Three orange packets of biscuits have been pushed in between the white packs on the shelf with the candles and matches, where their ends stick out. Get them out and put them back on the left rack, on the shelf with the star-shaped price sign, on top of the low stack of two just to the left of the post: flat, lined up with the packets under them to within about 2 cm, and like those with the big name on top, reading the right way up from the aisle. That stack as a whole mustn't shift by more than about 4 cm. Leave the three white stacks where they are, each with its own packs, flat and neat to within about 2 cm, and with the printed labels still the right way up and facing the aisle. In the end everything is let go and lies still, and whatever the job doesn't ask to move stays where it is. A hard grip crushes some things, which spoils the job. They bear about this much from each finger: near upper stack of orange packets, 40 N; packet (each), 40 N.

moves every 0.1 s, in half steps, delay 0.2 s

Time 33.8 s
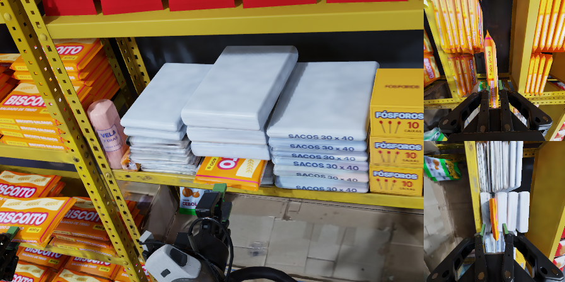C539 R466677424524500597500400500046e469684253 L336714457529505595501400505023e321696292

L558530577494504502490
L564532586494504502490
L562532584495504504490
L556532578495504504490
L555534574495504504490
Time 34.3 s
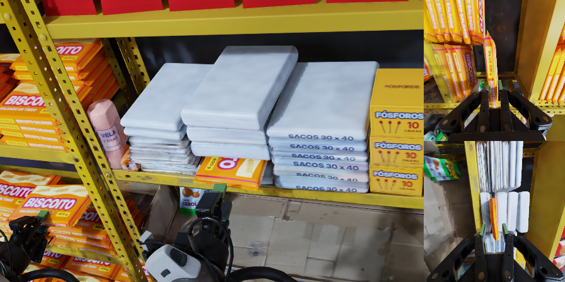C539 R466677424524500597500400500046e469684253 L352721476533510594502401510023e311705312

L530550547
L511562524
L494566500
L494556493
L498536499499500502514
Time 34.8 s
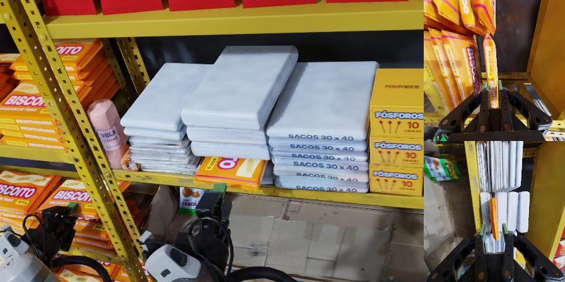C539 R466677424524500597500400500046e469684253 L359735486534513593504401513023e308712330

L499528502493500504510
L501514502483500507510
L498510501474500510500
L500502500481500507500e483396536
L500500500493500504500e494450516
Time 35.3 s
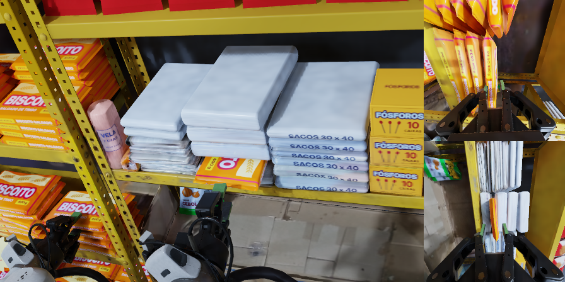C539 R466677424524500597500400500046e469684253 L359741486534523591507403522033e307709331

L497508497
L496508495
hold
hold
hold
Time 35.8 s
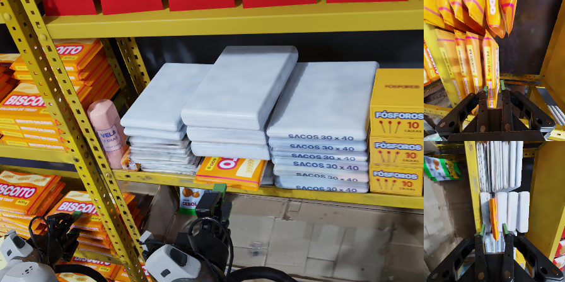C539 R466677424524500597500400500046e469684253 L359741486534526591508403524033e306699334

hold
hold
L493502481
L487502462
L476498430
L471494413
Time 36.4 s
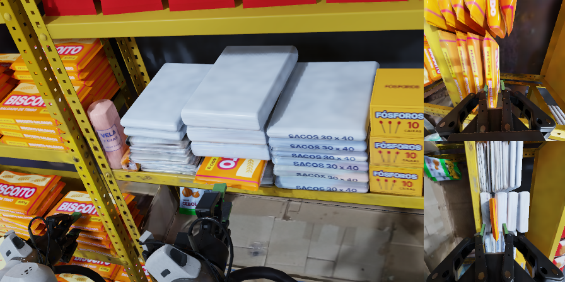C539 R466677424524500597500400500046e469684253 L358741483533526591508404525033e307696329

L476460403500510500540
L490430401500518500540
L506388411499526502540
L516372418499530502540
L541366434498532513535
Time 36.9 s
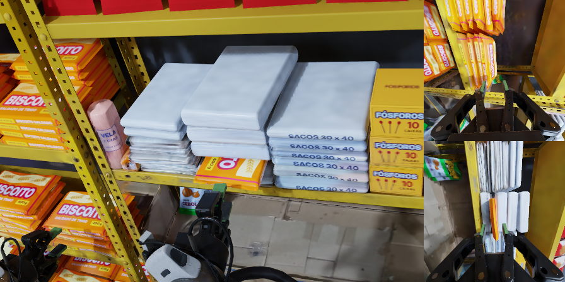C539 R466677424524500597500400500046e469684253 L353727460542526587512403523056e316682303

L556372442498532523525
L588386458497530538515
L601392467497530547505
L609400475497528553500
L607400475499528554500
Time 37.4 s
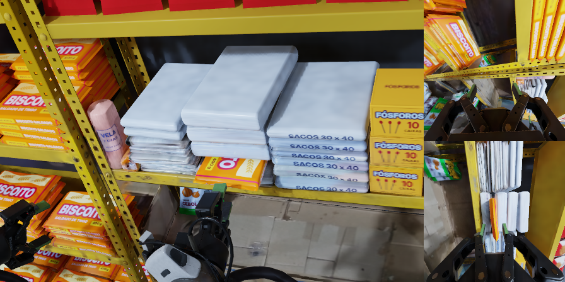C539 R466677424524500597500400500046e469684253 L372695447557540571543411515091e335659286

L605400476499528554500
L605400476499528554500
L610402479497528555500
L613404480499526554500
L622424482498526551500
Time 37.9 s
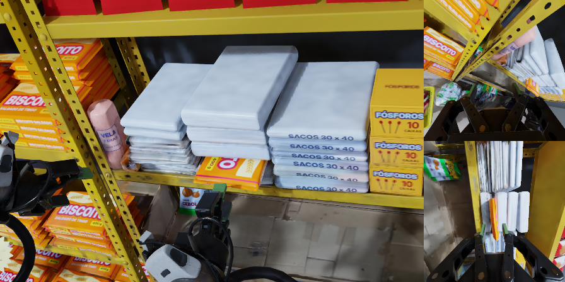C539 R466677424524500597500400500046e469684253 L405667440545570556586449494090e347642291

L630440481499524548500
L641472482500520542500e556430557
L644488486500516535500e568434555
L636514488500512529500
L633520491500510523500
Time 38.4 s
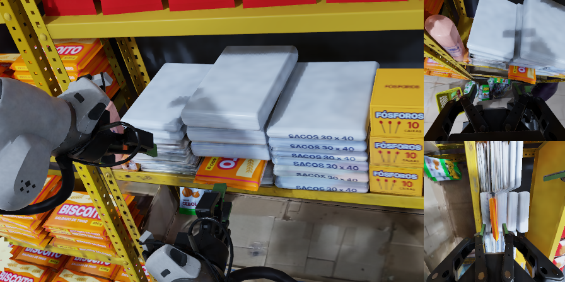C539 R466677424524500597500400500046e469684253 L438658435527583549596483476090e356627303

L610520491501508518500
L590516495500506515500
L556506500501504510500
L539504499500502508500
L515498500
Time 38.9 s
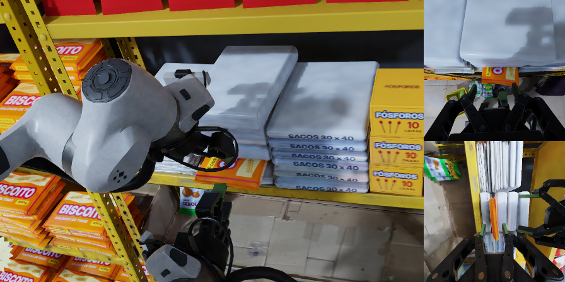C539 R466677424524500597500400500046e469684253 L467663432517587547595499468090e370617315

hold
L495496504
L495498504
L495498504
hold
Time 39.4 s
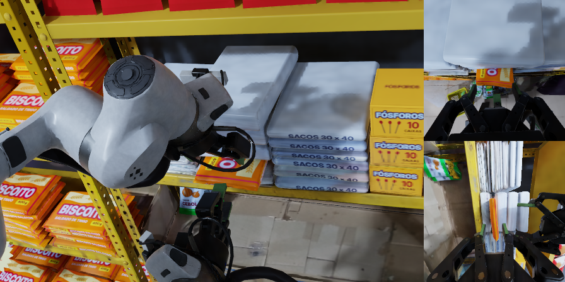C539 R466677424524500597500400500046e469684253 L468663432516587547595500468090e373616317

hold
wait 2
R506500519 L505512511504500499500
R511498538 L511522524507500496500
R515498560 L516534535511502495500
R516498568 L515538537512502497500
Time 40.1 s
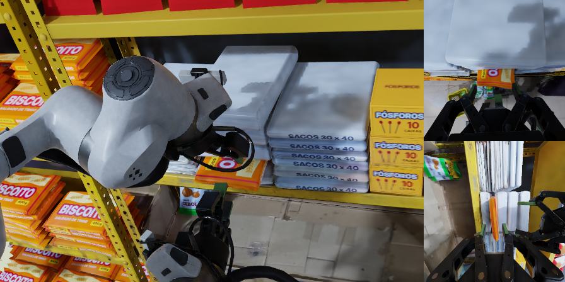C539 R468677428524500597500400500046e466683257 L469666435517585550595500468090e374616318

R511500553 L513532530508500498500
R507502538 L511528524506498498500
R502502514498500501460 L509520518
R499502504498500501460 L506518515
R498500499500500500460 L504510507
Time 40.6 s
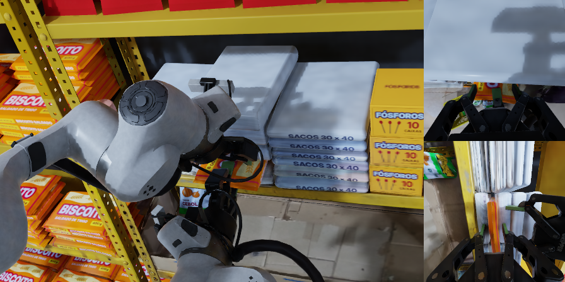C539 R470677438524500597500400500043e461682268 L471673441518582554595500468090e376615320

R500498500500500500467 L501502504
R502502499500500500476
R502502499500500500476
R502502499500500500476
hold
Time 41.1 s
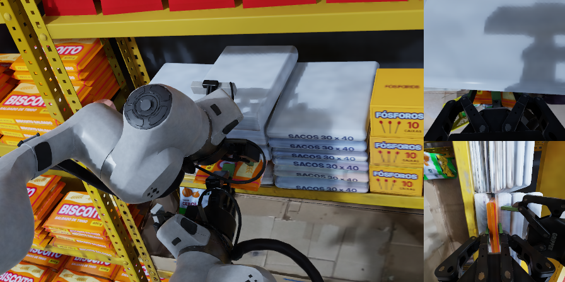C539 R470677438524500597500400500024e460684268 L471674442518582554595500468090e378615321

R502490499509500495490 L500496500
R499476498521500492490 L500490500
R498476492519500494490 L500492500
R494480485510500499490
R492480479 L502500499
R490480474
R488482472 L500496500
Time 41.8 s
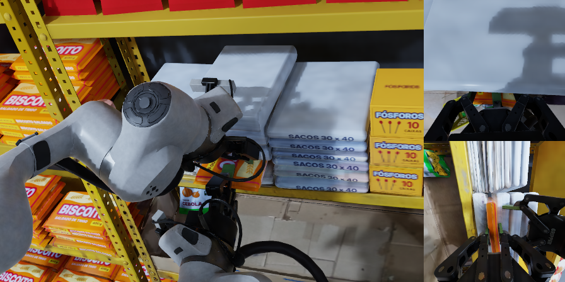C539 R470676437524492597497400492025e460693267 L471673442518582555595500468090e377615321

R486482473 L501494502
R485482469 L499490504
R487482468 L501486504
R487482468 L501486504
R487480470 L501486504
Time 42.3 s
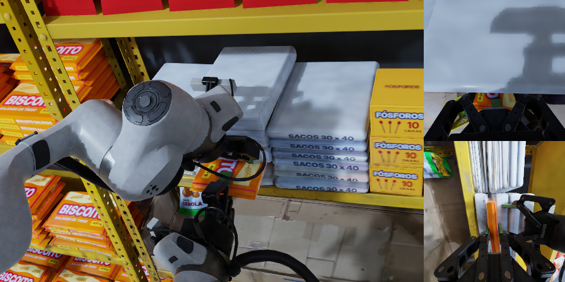C539 R468676431524492597497400493025e463692261 L471671442518582554595501468091e377615321

R487482470 L501488504
R487482470 L501490502
R487482468 L499496502
R486482467 L499500502
R483484463 L499504504
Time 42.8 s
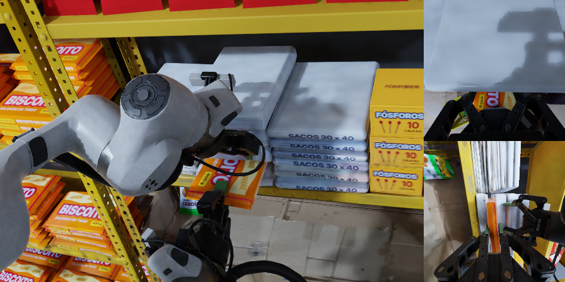C539 R466676426525492597497400492025e467693255 L472669442518582555595501468091e377615320

R483486461 L501506504
R481486456 L501508504
R480486452e537490454 L502508506
R478486446e542484450 L500508506
R478486444500498500490 L500508506
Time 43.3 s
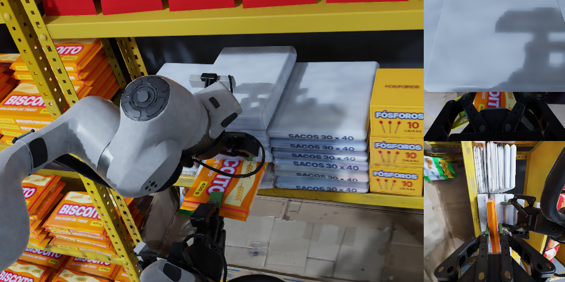C539 R463676418525491597497400492026e473692247 L471670441518582554595500468091e377615320

R478488444 L500510506
R478492446 L501508504
R479494448498500501490 L501504504
R478494446 L501502504
R476492438497500503490
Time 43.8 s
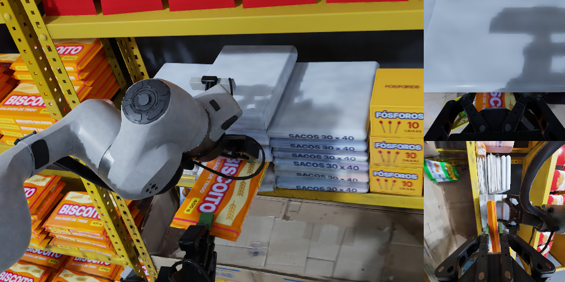C539 R458676404524493597497400493025e485688236 L471672442518582554595500468091e377615321

R477492434497500503490e565468458
R477486450496490501490e556466469 L488484489496502493500
R478482469498482501490 L476464476494504487500
R488480495500476500490 L444442452485508469460
R492480509502476499490 L418440434475508455460
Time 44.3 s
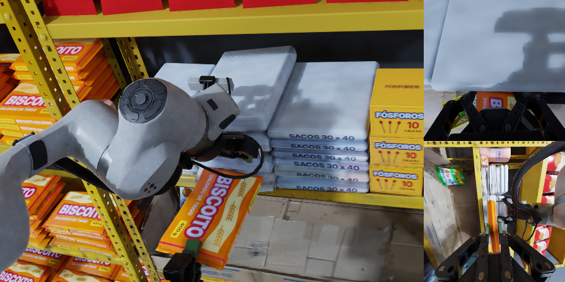C539 R452675392518496598499400497024e495684229 L470668441522582553594495467090e371617318

R488476510502474499490 L403462437468514440460
R488476510502476499490 L403480447467514435469
R490478507502478501490 L409492451466514433480
R492478507502480501490 L407484452466514433490
R493482504502486499490 L406478448466516433500
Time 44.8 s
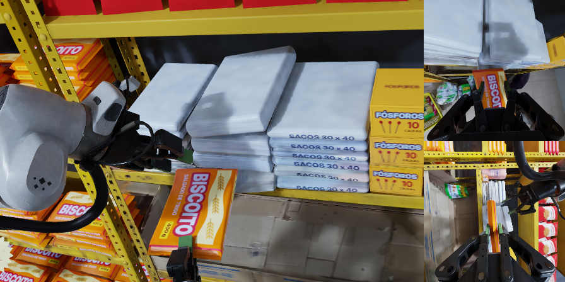C539 R450673394496497600500400497024e494684230 L446659427566569529575441470045e343634308

R494484502502490499490 L405480451466516433500
R496486499 L420502452468514432500e444610466
R498488499 L430522454468512432500e463606459
R500488500 L472562460474510447500
R498486501 L503582468482508459500
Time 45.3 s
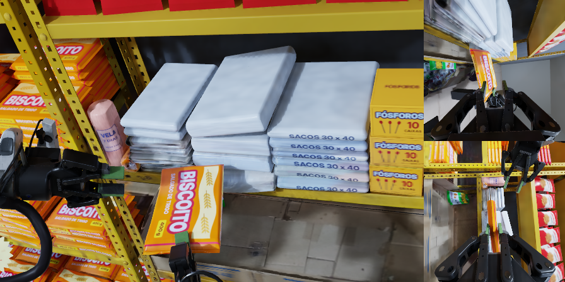C539 R449672395489497599500400497024e491684231 L422659415598517503517402493045e322662302

R498490501 L524568483489506476500
R498496501 L514542492495502483500
L503512495498502492500e502494499
L501502498e504490499
hold
